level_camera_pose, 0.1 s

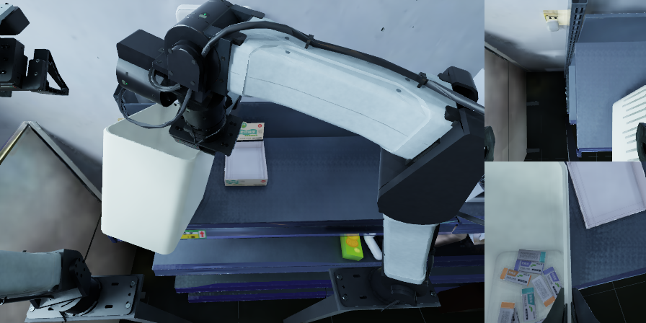R -58 340 301, -7 92 37, 94 18 -27, 4. L -362 253 349, 0 88 48, 100 -2 3, 98. Camera 564, 1 79 61, 100 -1 0
R485585325493592537594518473004 L410563337500588548600498503098

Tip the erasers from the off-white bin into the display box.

R491577320480594527583531453000
